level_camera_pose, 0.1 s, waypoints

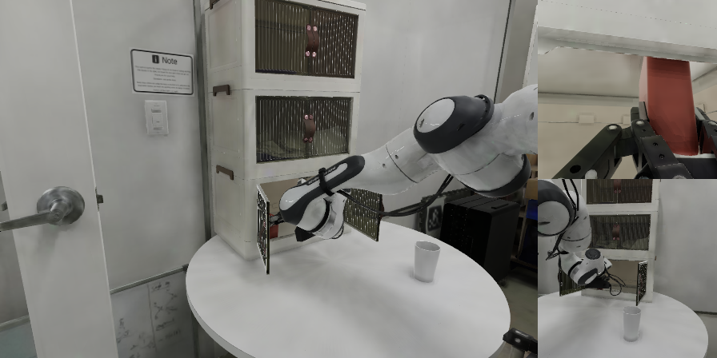R 3 400 1008, -57 58 58, -72 -1 -69, 36. Camera 486, 0 23 97, 100 0 0
R501600502443558558428499431036

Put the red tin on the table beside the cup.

R500590501444560557429499430000
